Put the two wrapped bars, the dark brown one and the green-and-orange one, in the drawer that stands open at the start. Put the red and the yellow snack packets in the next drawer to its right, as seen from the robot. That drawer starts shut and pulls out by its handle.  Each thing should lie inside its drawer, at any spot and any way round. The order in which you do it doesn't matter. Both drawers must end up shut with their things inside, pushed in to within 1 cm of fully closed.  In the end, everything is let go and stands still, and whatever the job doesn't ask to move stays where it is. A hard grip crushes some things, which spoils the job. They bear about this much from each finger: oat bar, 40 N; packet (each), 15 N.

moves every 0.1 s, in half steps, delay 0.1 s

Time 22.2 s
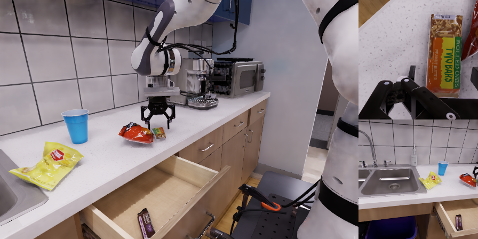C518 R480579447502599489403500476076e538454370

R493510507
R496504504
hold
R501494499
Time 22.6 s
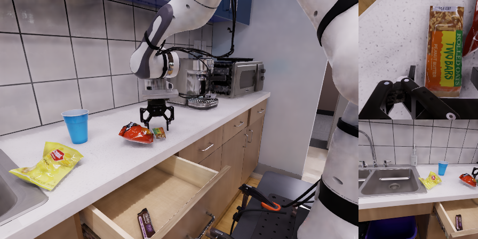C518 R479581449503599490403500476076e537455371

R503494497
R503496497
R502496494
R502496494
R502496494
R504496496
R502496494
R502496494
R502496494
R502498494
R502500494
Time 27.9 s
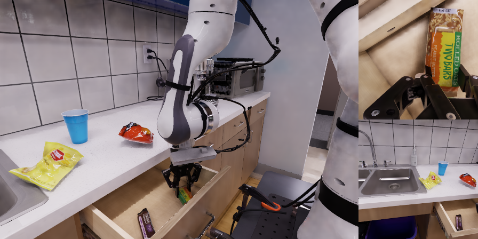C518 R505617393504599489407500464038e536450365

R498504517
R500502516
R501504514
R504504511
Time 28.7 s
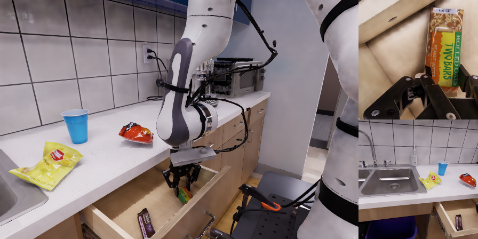C518 R505617395504599491408501461038e535451366

hold
hold
hold
R501498499500500500525
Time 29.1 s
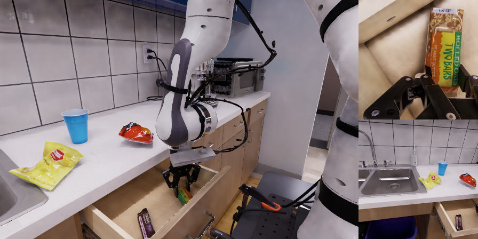C518 R505618395504599490408500462038e535452366

R501496499500500500525
R501496499500500500525
R501496499500500500519
R501496499500500500511
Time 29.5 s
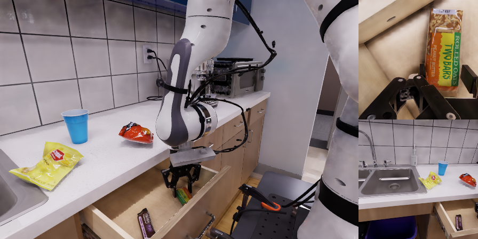C518 R505618395504599490408500462061e535451366

hold
hold
hold
hold
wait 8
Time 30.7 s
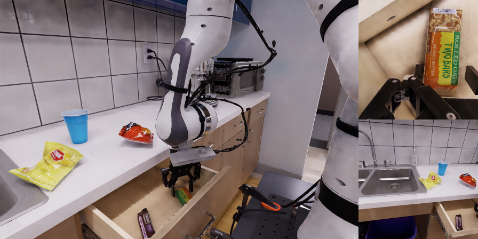C518 R505617395504599491408500462063e535451365

hold
hold
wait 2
R499472504
R498442506
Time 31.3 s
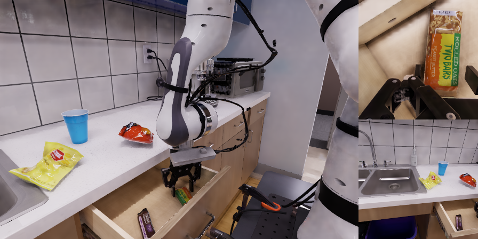C518 R505617395504599491408500462063e536449364

R499402507497498500460
R502372504497494500460
R515342489494482498460
R528322474491470495468
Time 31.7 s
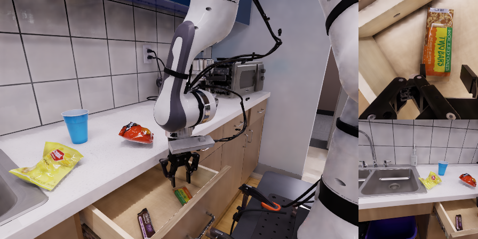C518 R503603396505599490409500459042e542441357

R556350427490458491478
R578386387488448489487
R596436352489446488500
R605470336489446488500
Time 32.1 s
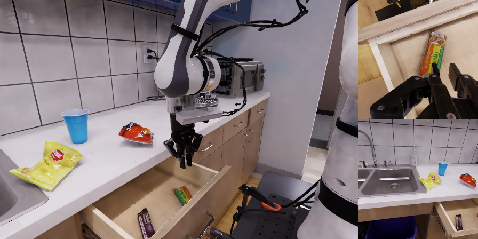C518 R511584384511598484420499440020e554429342

R603500338491450489500
R600516348492452488500
R575552390500466497500
R548586430509478505500
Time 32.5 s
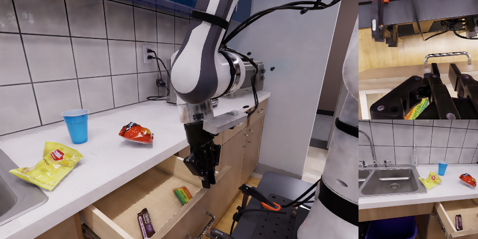C518 R525586359521596481435499424020e558426334

R526618470512488511500
R511640488511494512500
R498654496509500511500
R494662498508504509500
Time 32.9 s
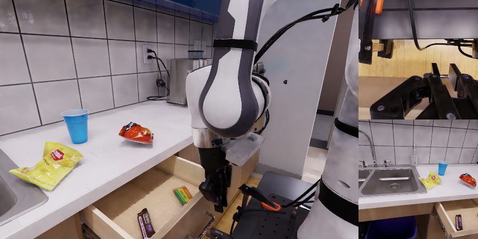C518 R529600355514598489440500420020e549431341

R493644499505504507500
R489626504
R486590507
R482558508
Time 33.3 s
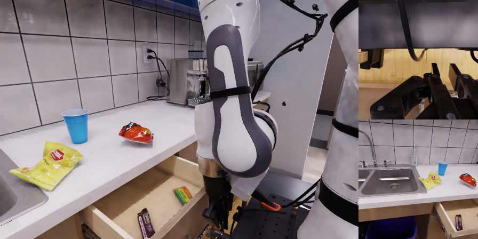C518 R531616354512599491440500420020e532444352

R481534507
R481520507
R480514504
R485512502
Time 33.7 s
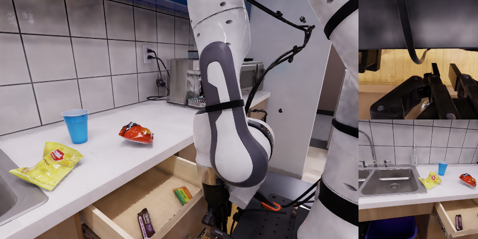C518 R530619355512599491440500420020e528449355

R487512499
R493510499
R497508500
R499504501
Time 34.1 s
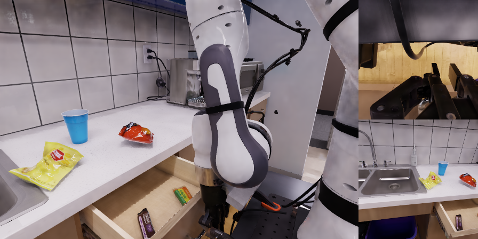C518 R529620355511599491439500421020e527451356

hold
hold
hold
hold
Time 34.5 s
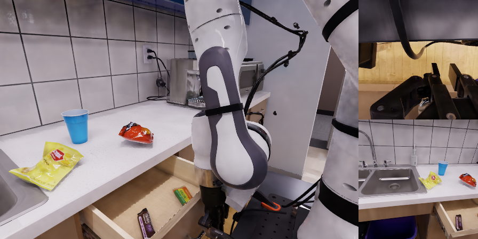C518 R528621355511599491439500421020e527451356

hold
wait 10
R496498502
R491498508
R486500509
